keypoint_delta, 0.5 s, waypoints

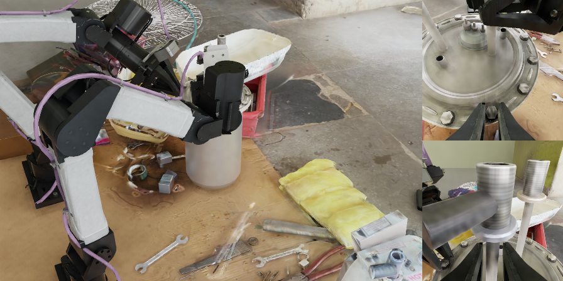R -7 561 1035, -19 5 98, 98 -4 19, 17. L -82 608 1060, 79 55 -29, -34 0 -94, 11. Camera 859, 0 58 82, 100 0 0

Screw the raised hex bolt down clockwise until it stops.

R498500503511500501478500495 L522494533451488435458487404
